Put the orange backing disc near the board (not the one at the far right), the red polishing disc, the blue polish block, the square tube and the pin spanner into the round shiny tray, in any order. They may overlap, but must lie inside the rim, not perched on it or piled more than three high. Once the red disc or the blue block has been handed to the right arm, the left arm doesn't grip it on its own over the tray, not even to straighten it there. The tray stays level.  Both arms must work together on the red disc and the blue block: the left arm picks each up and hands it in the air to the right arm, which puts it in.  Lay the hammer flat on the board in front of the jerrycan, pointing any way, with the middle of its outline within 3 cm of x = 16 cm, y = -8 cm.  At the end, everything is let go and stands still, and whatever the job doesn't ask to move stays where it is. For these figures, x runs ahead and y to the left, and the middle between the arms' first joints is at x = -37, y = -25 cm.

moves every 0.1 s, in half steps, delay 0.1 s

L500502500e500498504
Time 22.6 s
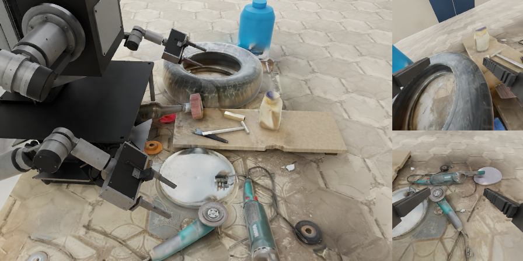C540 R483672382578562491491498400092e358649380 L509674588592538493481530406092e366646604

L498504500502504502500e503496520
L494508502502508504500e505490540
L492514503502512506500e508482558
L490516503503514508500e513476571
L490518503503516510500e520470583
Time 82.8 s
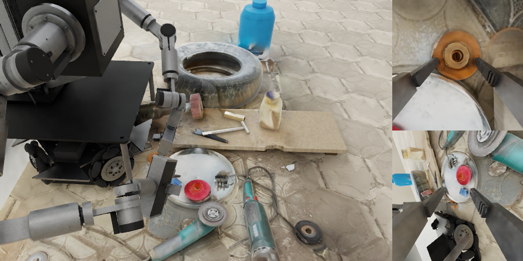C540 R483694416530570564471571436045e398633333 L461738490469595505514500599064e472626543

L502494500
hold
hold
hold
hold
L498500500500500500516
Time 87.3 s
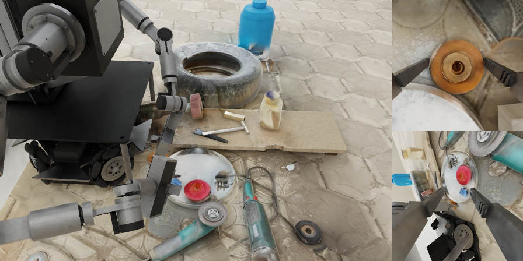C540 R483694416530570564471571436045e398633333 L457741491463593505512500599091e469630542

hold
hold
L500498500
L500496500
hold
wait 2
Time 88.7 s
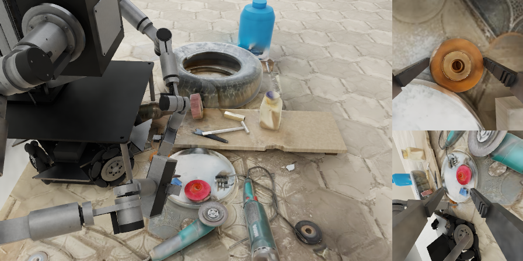C540 R483694416530570564471571436045e398633333 L459741491463593505512499599091e468629541

L502500500500500500474
L498500500500500500474
L500500500500500500474
L498494504
L495486510
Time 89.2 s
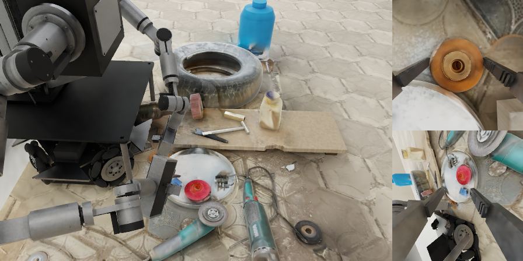C540 R483694416530570564471571436045e398633333 L458741491463593505512499599090e469629542

L497474512
L501464510
L504458506
L506456502
L508464497
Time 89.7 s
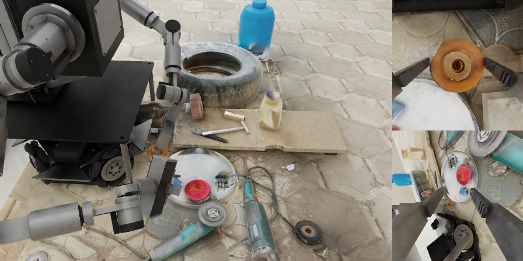C540 R483694416530570564471571436045e398633333 L457732492462592505511500599090e477623547

L510474495
L506488498
hold
hold
hold
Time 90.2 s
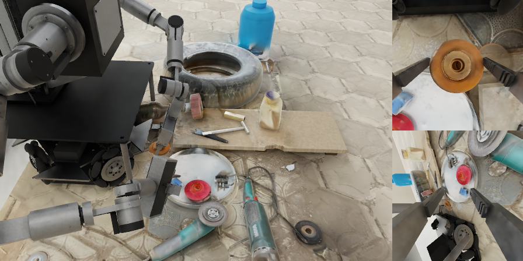C540 R483694416530570564471571436045e398633333 L459728492463593504511500599090e479620548

L500500498e500500502
L502502496500494500490e500504504
L503504490500486498490e501506508
L507504485500478498490e501510510
L509506481500474498490e499514512
L509508479502470496490e497518512
L510508477502464498490e497520516
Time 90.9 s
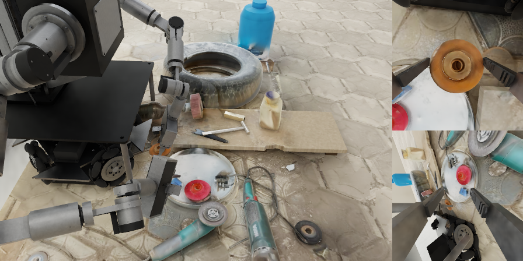C540 R483694416530570564471571436045e398633333 L460729488464593499493499600090e479622550

L514506473500460498490e497520518
L516506473500456498490e495522520
L520508473500454500490e493524521
L522508472500452502490e491524521
L524506472500450502490e492526523
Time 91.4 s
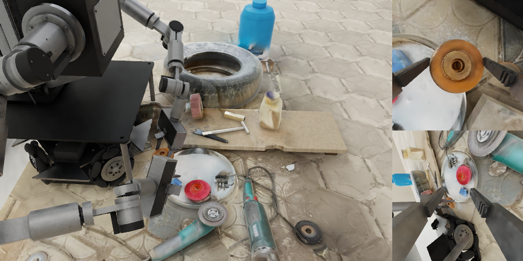C540 R483694416530570564471571436045e398633333 L464730481469594485453498588090e478628555

L526506474498448502490e492526525
L529504478498448504490e492524527
L531504482498450506490e490524523
L529504482498452506490e489524521
L529504486498454506490e489522521
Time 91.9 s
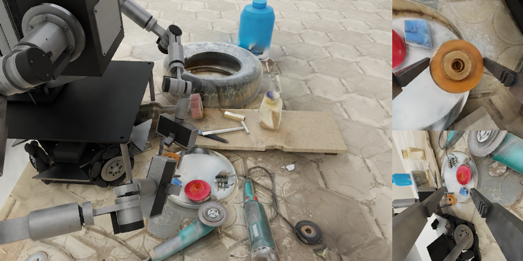C540 R483694416530570564471571436045e398633333 L472731474476593470416496554090e475635561

L529502488496456506490e489520521
L528502492496460506490e489518521
L526502494498466506490e489516515
L522502494498470506490e491514511
L518502497498476504490e493510513
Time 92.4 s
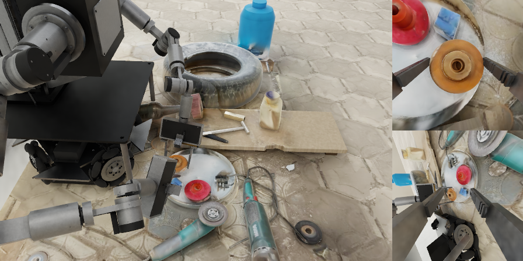C540 R483694416530570564471571436045e398633333 L480732471484591461402491519090e473640566

L514502499498484502490e495508510
L508500499498492502490e496504506
Le498502502
hold
hold
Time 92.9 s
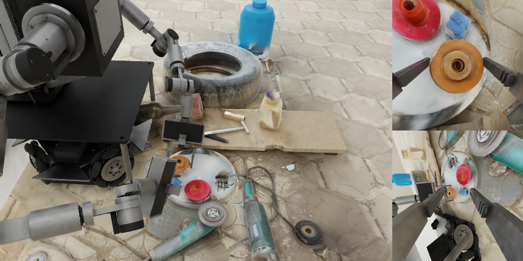C540 R483694416530570564471571436045e398633333 L482732471487590458401489508090e472641568

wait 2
L500512500
L500524502
L500526502500498500490
L500524500
L500514500500500500514
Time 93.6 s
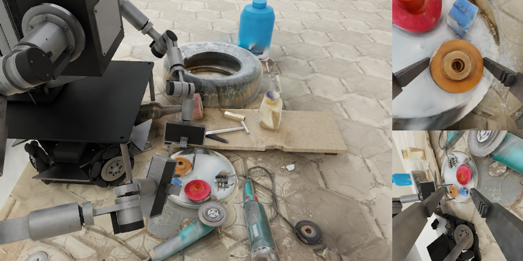C540 R483694416530570564471571436045e398633333 L483737472487590458401489507090e470642567

hold
hold
hold
hold
hold
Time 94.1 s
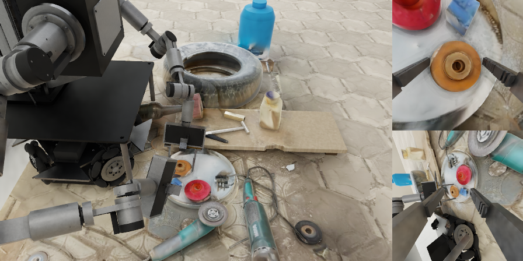C540 R483694416530570564471571436045e398633333 L483738472487590458401489507091e470643567

L502484504
L503468508
L505448516
L508432522
L511432521
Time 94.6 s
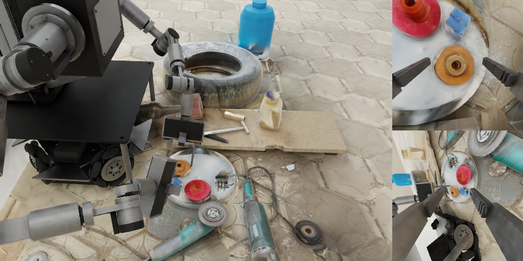C540 R483694416530570564471571436045e398633333 L482729473486590458401488508091e473641571

L509434521
L507450516500500498460
L507468512500500498460
L502486506500500500463
L502498502500498500476
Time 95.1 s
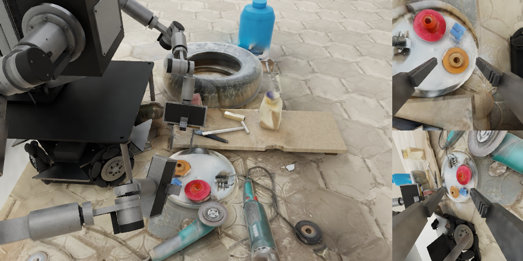C540 R483694416530570564471571436045e398633333 L484716477487590457401489508061e478637578

L500500500500498500490
hold
hold
hold
L521502511502494500500e500500506
L571508545504472500500e498506532
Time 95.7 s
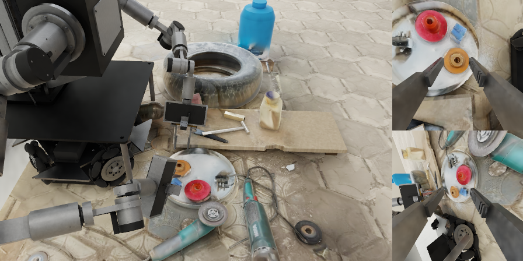C540 R483694416530570564471571436045e398633333 L485715478488590457401489506044e477637580

L627516593506446498500e491512567
L667522647508428495500e482514591
L680520692510420495500e475514602
L670516723512418493500e469508602
L642510725511424491500e466502595
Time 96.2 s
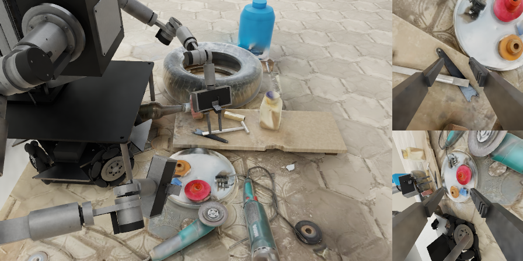C540 R483694416530570564471571436045e398633333 L524719514515592464415494448044e474639598

L601502691508440493500e469500574
L557498622506464496500e479500546
L517500547504488498500e491500517
L502500506
L500502500
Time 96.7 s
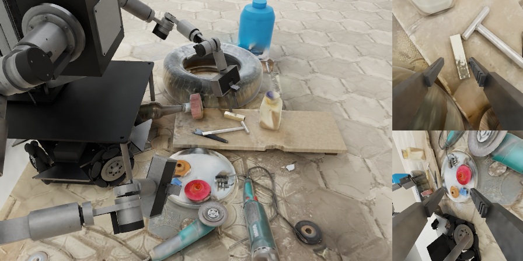C540 R483694416530570564471571436045e398633333 L544720550530593480441502420044e468640613

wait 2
L502508496
L505518492
L507522489
L507522487
L505522490
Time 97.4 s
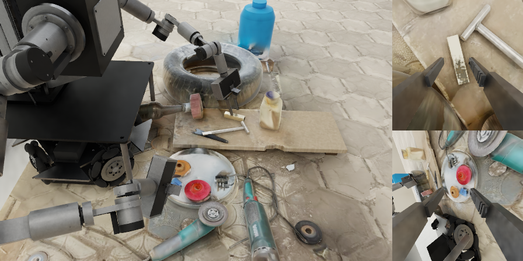C540 R483694416530570564471571436045e398633333 L545723548530593479440502420044e469640610

L505522492
L508524493
L508524493
L504512496500502502460
L500502498500502502460
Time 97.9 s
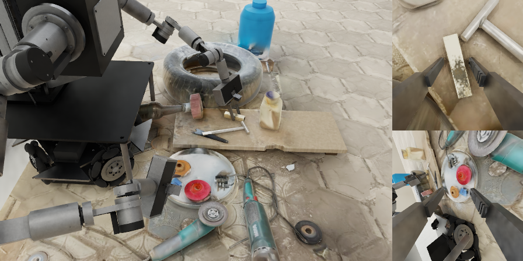C540 R483694416530570564471571436045e398633333 L546730546530593479440502420038e470642606

L498500500500500500467
L500500500500500500477
L500500500500500500477
L500500498500500500477
L492484497
L482466495
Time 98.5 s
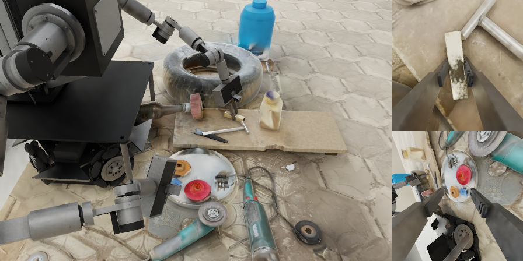C540 R483694416530570564471571436045e398633333 L545730545529593479440501420023e470642606

L474450494
L469436490
L476450494
L484466497
L492482499
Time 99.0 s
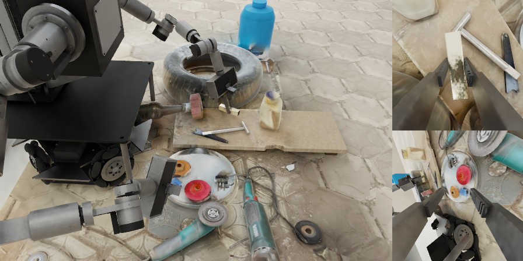C540 R483694416530570564471571436045e398633333 L538717542529593478439501421023e469640611

hold
hold
hold
L497502490e500500498
L489508463496500502490e509500485
L477514423492502505490e518496469
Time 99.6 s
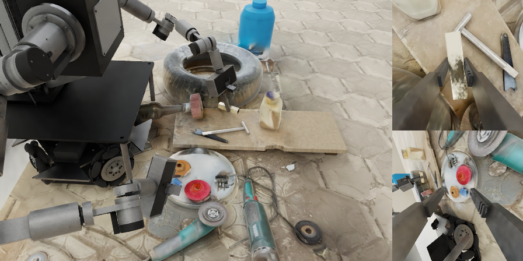C540 R483694416530570564471571436045e398633333 L538716541529593479440501420023e470640610

L464518392490504507490e529492450
L453522373491506509490e533488434
L444522362493506509490e537482421
L436522360493506509490e538474411
L433524368494504506490e534468405
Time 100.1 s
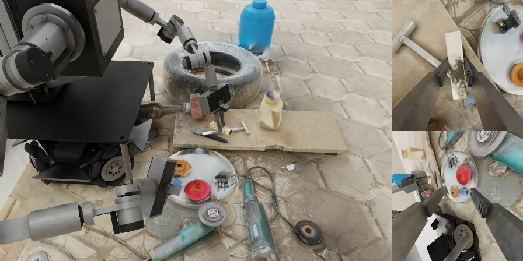C540 R483694416530570564471571436045e398633333 L525722509521593471437490423023e477636594

L436524380498504506490e527464400
L441524396e521460396
L452522411502500500490e513458401
L465520428502498496490e505458403
L480514441502498494490e500458414
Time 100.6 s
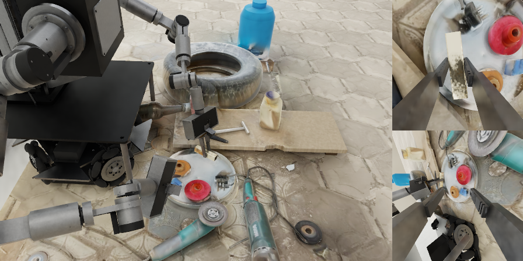C540 R483694416530570564471571436045e398633333 L510729481518594470437487423023e483627568

L493510454504498494490e492462420
L502506464501496492490e489466433
L506500472499498492490e490472449
L509498481502500494490e491480463
L507498489e492488476
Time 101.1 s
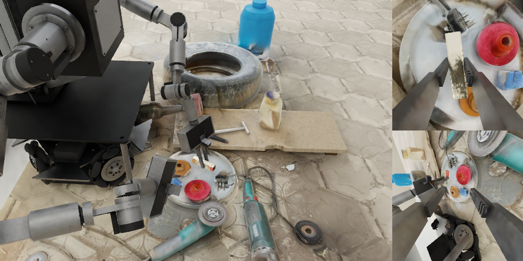C540 R483694416530570564471571436045e398633333 L509731471524593472439492421023e482618550

L502500494e497496492
hold
hold
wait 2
L500510500500500498490
L500520498
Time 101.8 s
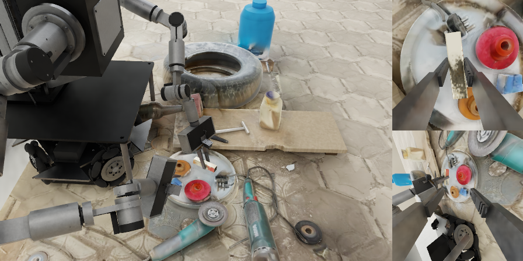C540 R483694416530570564471571436045e398633333 L510731469526593472439493421023e481617547

L498524498
L496524498
L498524496500498500490
L498526496
L496516498498500500514
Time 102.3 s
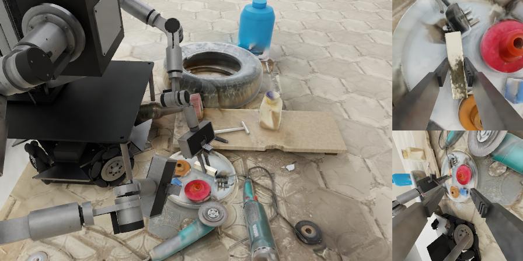C540 R483694416530570564471571436045e398633333 L510737469527592472440494420023e477621545

L496504500498500500513
L500500500500500500510
hold
hold
hold
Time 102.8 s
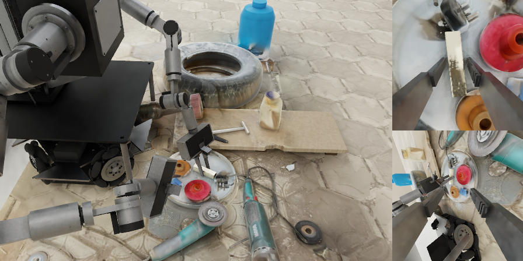C540 R483694416530570564471571436045e398633333 L509739468526592471439493421035e476622545

L498482504
L494466506
L495444510
L493428515
L495426514
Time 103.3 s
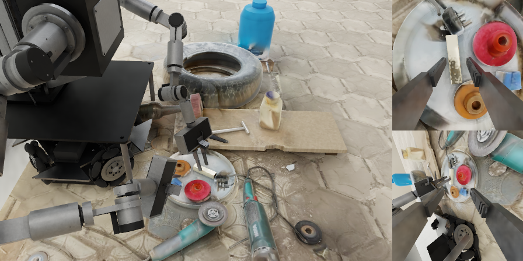C540 R483694416530570564471571436045e398633333 L506730469526592471440492421035e482616548

L493430515
L495448510
L498464506
L498482502
L502496500
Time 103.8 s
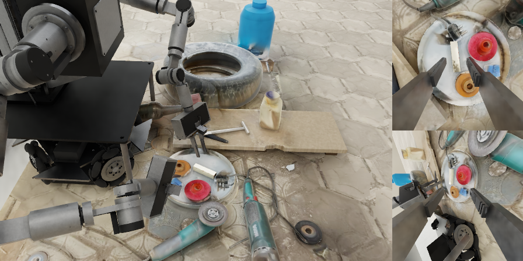C540 R483694416530570564471571436045e398633333 L505716472526592471439492421035e488606555

hold
hold
L550506551502468504500e508510526
L639526677509398511500e518534583
L662546788515354519500e519550623
L579532685511414513500e507530576
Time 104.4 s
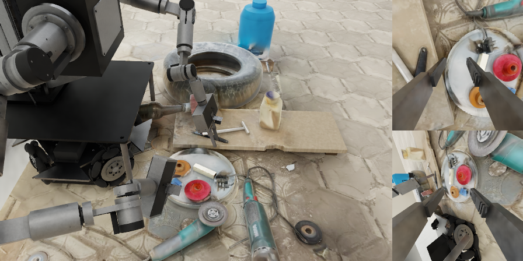C540 R483694416530570564471571436045e398633333 L524718497531594490486494401035e491609563

L528522614507452508500e501518544
L513512565502470504500e500512526
L506504526504492502500
hold
hold
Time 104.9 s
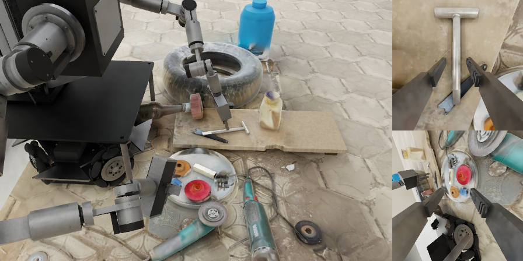C540 R483694416530570564471571436045e398633333 L532723522526596506523500403035e491613575

hold
hold
L502510504
L508518505498500498500
L508522503
L506524504
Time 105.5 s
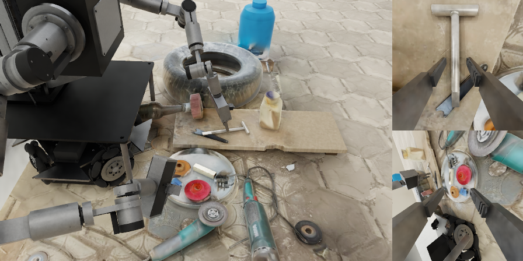C540 R483694416530570564471571436045e398633333 L533725522527596505523499403035e491615575

L506522502
L504520500
L502514500
L500506500500500500465
L500500500500500500465
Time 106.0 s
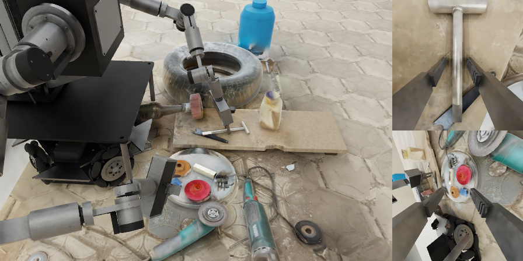C540 R483694416530570564471571436045e398633333 L535730523527596505523499403030e490618574

L500500500500500500476
L500500500500500500485
L500500500500500500485
L500500500500500500485
L500478500
L500456500
L502452500
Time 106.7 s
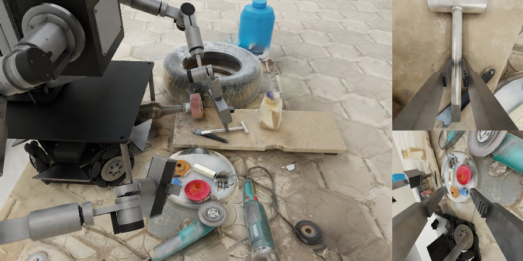C540 R483694416530570564471571436045e398633333 L534728523526596505523499403016e490616574

L502456502
L502476502
L502494500
hold
hold
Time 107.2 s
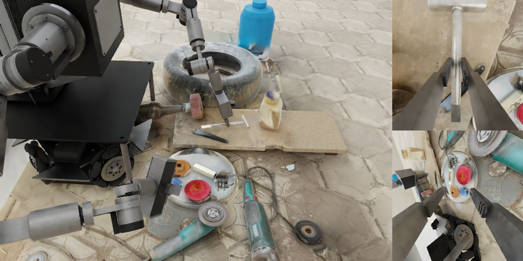C540 R483694416530570564471571436045e398633333 L534721522526596505523499403016e492612577

hold
L502500500e500500500
L504502500500506500490e500502502
L506502500500512502490e498504504
L506504500500516504490e498506506
L508506497500520504490e498506506
L512506497500524502490e499508508
L514506497498526502490e497508510
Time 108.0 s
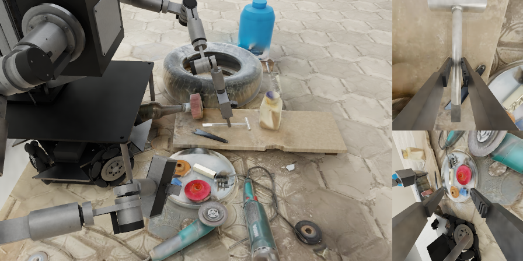C540 R483694416530570564471571436045e398633333 L536721522525597502507500400016e492613578

L516508499498528502490e497510510
L518508501500530502490e497510510
L518508501500530502490e497510510
L518506501498530500490e497510512
L520506503498530498490e497510516
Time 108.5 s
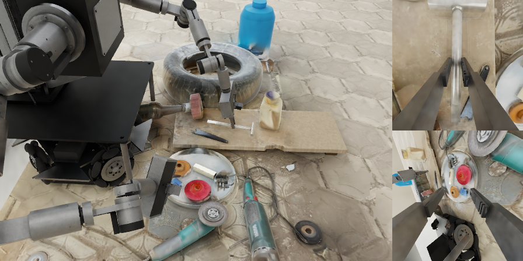C540 R483694416530570564471571436045e398633333 L541723522523597494478499402016e491615580

L520506505498528498490e497510512
L518504505498526498490e497508512
L518504505500524496490e497508510
L516504505500520496490e497506508
L512504505500516498490e499504508
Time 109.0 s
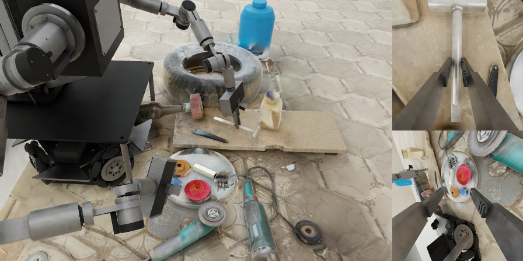C540 R483694416530570564471571436045e398633333 L546724523523596487454500411016e490618583

L510502505500512498490e498504506
L504500502498506498490e498502506
Le500500504
hold
hold
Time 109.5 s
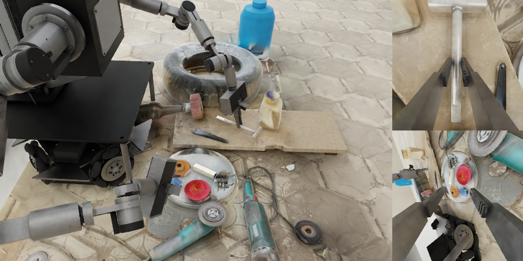C540 R483694416530570564471571436045e398633333 L548725525523596485448500415016e490619585

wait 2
L502512500
L502522500
L500524500
L498526500
L498516500502500500514
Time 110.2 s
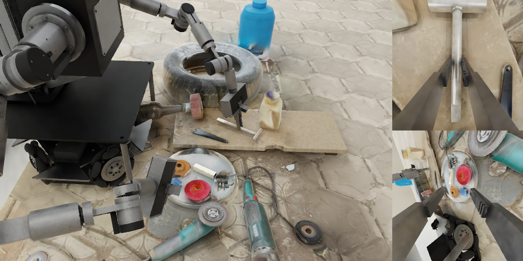C540 R483694416530570564471571436045e398633333 L549729525524596485448500415016e489620583

L498504500502500500513
L500500498500500500509
hold
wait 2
L496484502
L494468504
